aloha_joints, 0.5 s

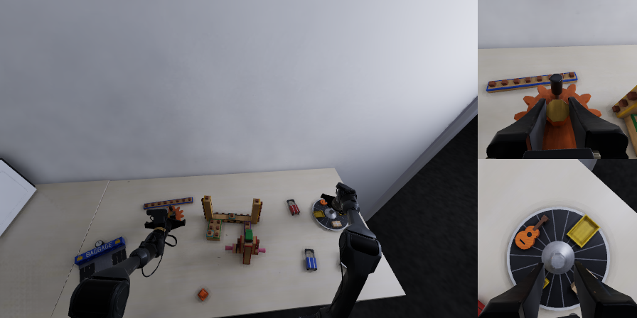R joints -21 125 -96 -10 47 26, 466 -512 85, 29 -24 -93, -65 -76 -1, 34. L joints -5 96 -36 -9 -23 2, 417 280 136, 86 -1 -51, 2 -100 5, 28. Camera -40 7 971, 69 -4 -72, -3 -100 2
[-0.085, 1.668, -0.627, -0.151, -0.401, 0.037, 0.28, -0.371, 2.183, -1.681, -0.176, 0.812, 0.452, 0.34]

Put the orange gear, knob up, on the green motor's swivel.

[-0.273, 1.599, -0.542, -0.301, -0.460, 0.142, 0.14, -0.371, 2.183, -1.681, -0.176, 0.812, 0.452, 0.34]
